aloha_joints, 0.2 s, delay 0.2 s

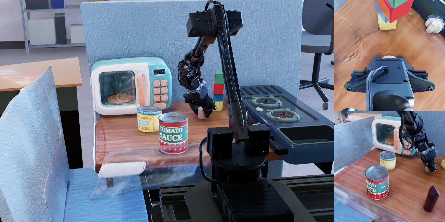R joints 2 39 -4 -36 37 72, 459 -41 20, 37 -35 -86, -70 -71 -1, 28. Camera -661 218 442, 93 -13 -35, -14 -99 -1
[0.032, 0.674, -0.078, -0.626, 0.648, 1.265, 0.50]

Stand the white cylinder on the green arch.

[0.029, 0.618, -0.104, -0.567, 0.709, 1.192, 0.31]
